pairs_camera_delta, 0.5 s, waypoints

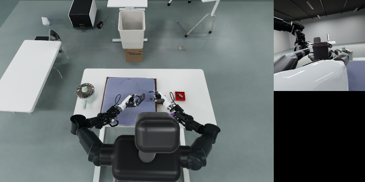R 101 36 1142, -96 -1 -27, -16 -79 60, 52, tips 9 147 167, 8 212 172, -6 152 121, -27 157 118, -48 161 114. L 17 68 1175, 99 -7 -8, -2 -85 53, 42, tips 38 120 189, 41 177 195, 43 128 145, 61 132 143, 79 133 137. Camera 1241, -1 -50 -86

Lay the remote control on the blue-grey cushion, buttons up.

R: position x=+1 y=-11 z=-18 rotation rx=+0.4 ry=+0.0 rz=+0.0 grip=+7 thumb thumb_x=+0 thumb_y=+0 thumb_z=+0 index index_x=+0 index_y=+0 index_z=+0 little little_x=+0 little_y=+0 little_z=+0 | L: position x=-93 y=+15 z=+40 rotation rx=+12.0 ry=-25.3 rz=+36.2 grip=-42 index index_x=+0 index_y=+0 index_z=+0
